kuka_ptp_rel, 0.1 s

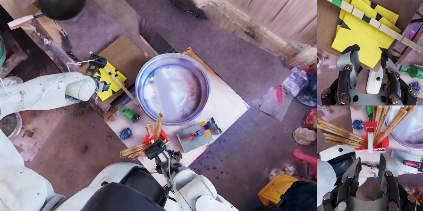R joints -34 -46 26 -138 -30 16 71, 276 10 246, 25 59 -77, 92 -38 0, 35. L joints 6 -17 22 -102 -20 32 -22, 415 396 74, 40 2 -92, 19 -98 6, 39. Camera 236 -1 1176, 19 12 -97, 51 -86 0

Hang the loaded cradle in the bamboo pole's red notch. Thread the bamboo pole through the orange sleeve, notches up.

R: PTP_REL {A1 1.36, A2 0.50, A3 -1.30, A4 0.03, A5 0.94, A6 0.57, A7 -1.13}
R: GRIP(34.0)
L: PTP_REL {A1 0.54, A2 -1.29, A3 -1.18, A4 1.66, A5 -3.56, A6 2.86, A7 1.20}
L: GRIP(38.1)
